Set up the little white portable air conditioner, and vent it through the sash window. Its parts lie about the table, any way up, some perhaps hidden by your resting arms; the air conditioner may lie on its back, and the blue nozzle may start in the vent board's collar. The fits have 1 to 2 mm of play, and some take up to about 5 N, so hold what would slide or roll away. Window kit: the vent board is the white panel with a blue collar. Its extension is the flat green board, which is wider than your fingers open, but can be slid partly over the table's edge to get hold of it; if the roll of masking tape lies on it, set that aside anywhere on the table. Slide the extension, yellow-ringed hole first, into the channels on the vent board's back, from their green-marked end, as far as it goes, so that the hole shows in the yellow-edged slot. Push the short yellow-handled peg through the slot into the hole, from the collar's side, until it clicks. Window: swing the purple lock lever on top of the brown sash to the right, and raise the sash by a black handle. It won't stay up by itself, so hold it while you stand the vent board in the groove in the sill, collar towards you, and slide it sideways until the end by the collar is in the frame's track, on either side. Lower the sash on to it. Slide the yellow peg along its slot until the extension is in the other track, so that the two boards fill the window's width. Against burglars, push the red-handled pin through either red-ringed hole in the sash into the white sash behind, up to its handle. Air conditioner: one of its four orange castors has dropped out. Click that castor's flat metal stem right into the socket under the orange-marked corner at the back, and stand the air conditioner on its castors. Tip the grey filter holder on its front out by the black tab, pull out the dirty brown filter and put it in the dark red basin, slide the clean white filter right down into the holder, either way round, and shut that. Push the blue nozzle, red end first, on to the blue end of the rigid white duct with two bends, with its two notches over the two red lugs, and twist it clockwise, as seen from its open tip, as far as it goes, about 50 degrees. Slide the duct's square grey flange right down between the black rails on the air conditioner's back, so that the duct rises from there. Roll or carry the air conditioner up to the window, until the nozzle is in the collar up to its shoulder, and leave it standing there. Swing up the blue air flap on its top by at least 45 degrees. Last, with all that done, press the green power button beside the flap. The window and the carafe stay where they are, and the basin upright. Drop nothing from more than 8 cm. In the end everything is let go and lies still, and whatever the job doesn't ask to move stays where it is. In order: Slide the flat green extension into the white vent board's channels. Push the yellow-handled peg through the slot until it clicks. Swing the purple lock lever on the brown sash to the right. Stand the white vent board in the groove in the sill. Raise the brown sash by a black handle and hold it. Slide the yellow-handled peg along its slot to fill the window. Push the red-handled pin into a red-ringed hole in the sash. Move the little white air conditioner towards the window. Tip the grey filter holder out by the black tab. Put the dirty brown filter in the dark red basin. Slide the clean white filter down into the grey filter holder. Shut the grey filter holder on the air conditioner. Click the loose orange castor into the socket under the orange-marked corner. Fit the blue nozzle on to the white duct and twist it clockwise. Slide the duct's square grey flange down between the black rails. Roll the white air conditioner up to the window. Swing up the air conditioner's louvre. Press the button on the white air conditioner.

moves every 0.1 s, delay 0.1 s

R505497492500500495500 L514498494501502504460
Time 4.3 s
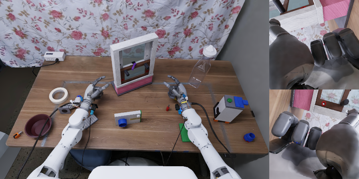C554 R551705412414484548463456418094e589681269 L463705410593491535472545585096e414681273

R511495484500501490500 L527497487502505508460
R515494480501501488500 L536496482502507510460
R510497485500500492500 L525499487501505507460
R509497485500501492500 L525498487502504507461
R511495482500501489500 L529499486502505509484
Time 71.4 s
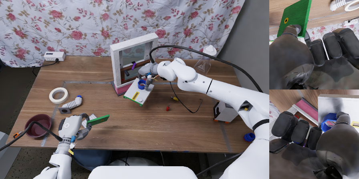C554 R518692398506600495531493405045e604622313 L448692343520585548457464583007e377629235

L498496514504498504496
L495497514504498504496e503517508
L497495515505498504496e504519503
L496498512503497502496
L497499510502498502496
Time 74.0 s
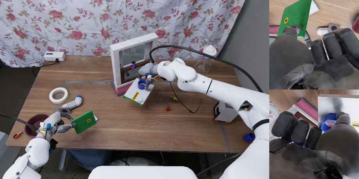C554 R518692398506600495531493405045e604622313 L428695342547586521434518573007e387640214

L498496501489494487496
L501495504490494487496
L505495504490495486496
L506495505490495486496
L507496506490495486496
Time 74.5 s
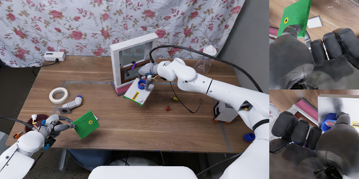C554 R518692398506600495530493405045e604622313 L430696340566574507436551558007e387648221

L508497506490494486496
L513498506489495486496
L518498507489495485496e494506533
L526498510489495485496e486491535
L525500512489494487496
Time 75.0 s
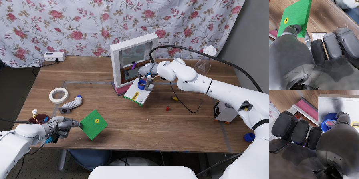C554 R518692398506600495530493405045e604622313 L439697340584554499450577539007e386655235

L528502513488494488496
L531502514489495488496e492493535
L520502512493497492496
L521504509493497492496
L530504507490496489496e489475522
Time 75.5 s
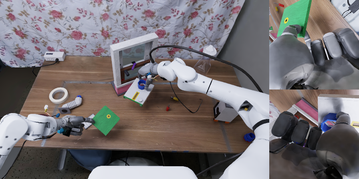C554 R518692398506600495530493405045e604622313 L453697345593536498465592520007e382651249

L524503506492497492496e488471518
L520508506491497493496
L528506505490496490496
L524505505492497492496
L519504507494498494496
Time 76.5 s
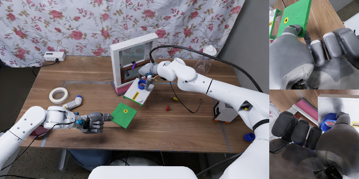C554 R518692398506600495530493405045e604622313 L475699350599510502490599495007e381647265

L505499508
L505499507
L506499506
L505499507
L504499505
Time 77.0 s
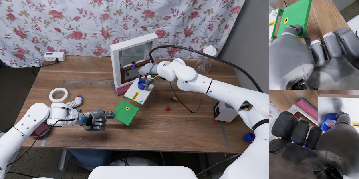C554 R518692398506600495530493405045e604622313 L477699354600510502491599495007e383649269

L502499502
hold
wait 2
L502500502500499499496
L504501505500498499496
L505502506500497499496
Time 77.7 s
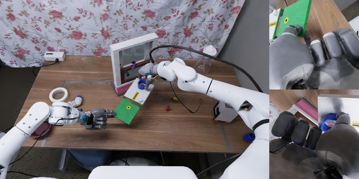C554 R518692398506600495530493405045e604622313 L478699355600509502491599495007e383650270

L504501504
L502500502
hold
hold
hold
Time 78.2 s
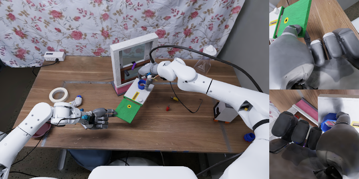C554 R518692398506600495530493405045e604622313 L479700356600508505492600494007e384652270

hold
hold
L500500500501500499496
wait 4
L501499503
L503500505
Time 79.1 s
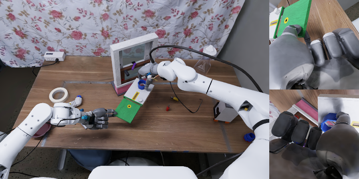C554 R518692398506600495530493405045e604622313 L479700357600507505493600495007e384652270

L503500505
L504500505
L504500506
L503500505
L503500505e500496507
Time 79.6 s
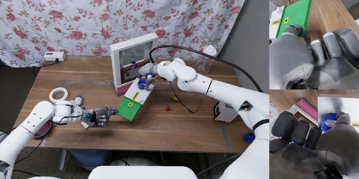C554 R518692398506600495530493405045e604622313 L481700359600507505493600495007e385653273

L504500505e500496508
L503500505
L503500505
L504500507
L504500506
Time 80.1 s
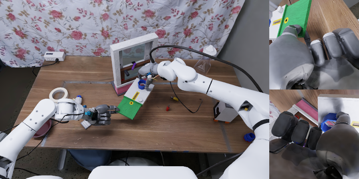C554 R518692398506600495530493405045e604622313 L482700362600507505493600495007e386653276

L503500506
L504500506e501497508
L503500505500501500496e500496508
L503500505
L503500506
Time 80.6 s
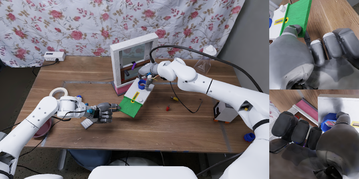C554 R518692398506600495530493405045e604622313 L484700364600507504493600495007e387653279

L503500506
L503500506
L504500506
L504500506501501500496
L504500506e501496508
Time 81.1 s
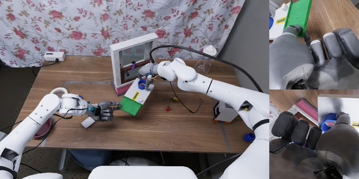C554 R518692398506600495530493405045e604622313 L485700367600507504493600495007e389654282

L500500500
L500500500
hold
hold
L500500499500500500526
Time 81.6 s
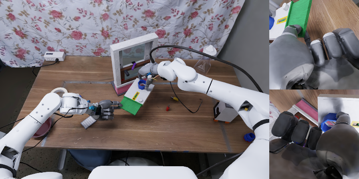C554 R518692398506600495530493405045e604622313 L485700368600507503493600496007e388653283

L500499498500500500526
L500499498500500500518
L499500498
hold
hold
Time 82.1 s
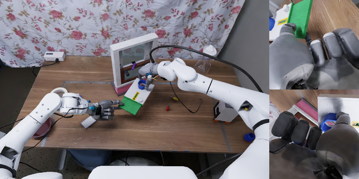C554 R518692398506600495530493405045e604622313 L486699368600507503493600496028e388653282

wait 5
L502501497501501498500
L504501495502501497500
L508502492502502496500
L511501492502502496500
L511501493501501496500
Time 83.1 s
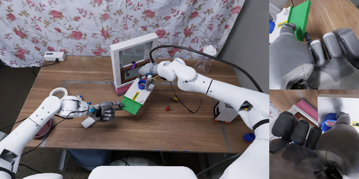C554 R518692398506600495530493405045e604622313 L487699366600503502497600499028e388654280

L510501494501501497500
L508501496
L508500497501501498500
L509500498
L509500497500501498500
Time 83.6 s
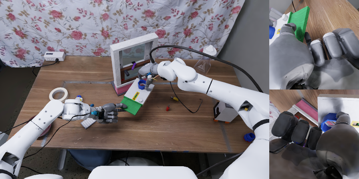C554 R518692398506600495530493405045e604622313 L491700364600499500501600501028e389656279

L506500498
L503501498
L502501499
L502501499
L502501499
hold
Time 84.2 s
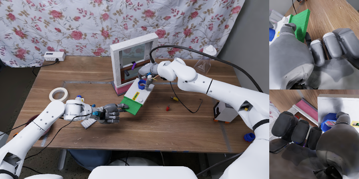C554 R518692398506600495530493405045e604622313 L493699363600498500502600501028e389657279

hold
hold
L500500500500500500471
L500500500500500500471
L500500500500500500494
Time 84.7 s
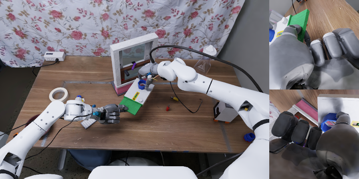C554 R518692398506600495530493405045e604622313 L493700363600498500502600501007e390657279

hold
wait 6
L501499503
L503499505
L503499506
L504499506
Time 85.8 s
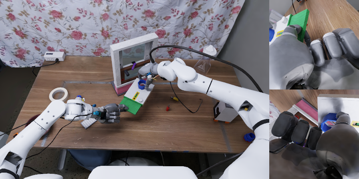C554 R518692398506600495530493405045e604622313 L494700364600498499502600501007e390657280

L504499507
L503499507
L503499507
L504499507
L503499506
